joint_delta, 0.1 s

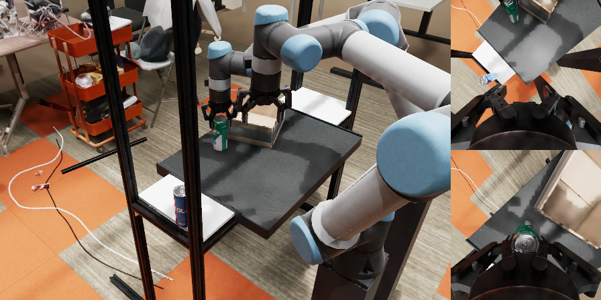R joints -162 -55 80 -114 -90 58, 619 96 109, -1 0 -100, -64 -77 1, 49. L joints -204 -117 115 -90 -90 18, 333 251 317, 2 -1 -100, -66 -75 -1, 85. Camera -193 1030 903, 52 -62 -59, -76 -65 0

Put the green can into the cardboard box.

R500500497501498500460
